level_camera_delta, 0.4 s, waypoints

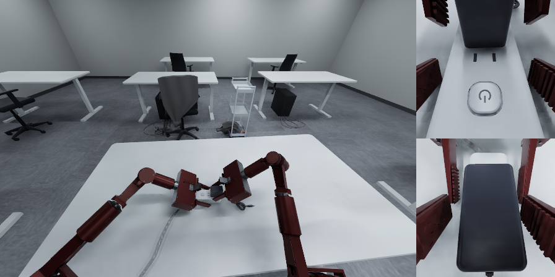R 41 586 371, -70 71 -3, -3 1 100, 60. L 3 623 372, 85 53 1, 1 1 -100, 79. Base. Camera 639, 1 60 80, 100 -1 0

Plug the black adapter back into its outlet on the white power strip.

R505496500500500499501 L501495498500501500499 B500500500
